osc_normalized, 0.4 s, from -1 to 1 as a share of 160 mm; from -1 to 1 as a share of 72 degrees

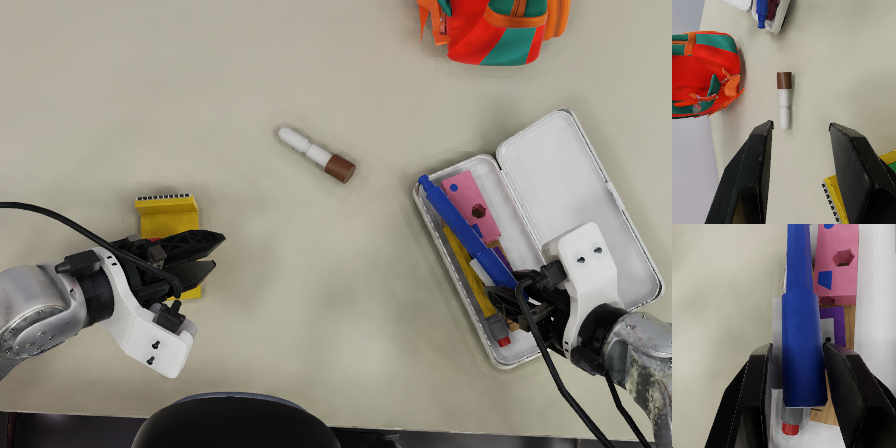R 259 -185 55, 50 62 -61, 55 -77 -33, 25. L 260 82 104, 44 -71 -54, -51 30 -81, 29. Camera 60 -42 913, 28 2 -96, 6 -100 0

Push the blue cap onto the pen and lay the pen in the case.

[-0.043, -0.164, -0.048, -0.050, -0.013, -0.088, 1.00, 0.000, 0.000, 0.000, 0.000, -0.002, -0.001, 0.28]
